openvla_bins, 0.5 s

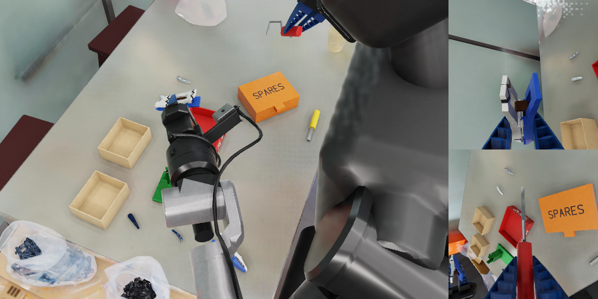R 153 -273 1008, -59 52 62, 79 21 58, 16. L -102 -98 925, -20 -70 69, 34 61 72, 19. Camera 937, 0 -57 -82

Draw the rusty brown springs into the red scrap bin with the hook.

92 164 104 88 72 137 0 134 121 131 135 102 162 0
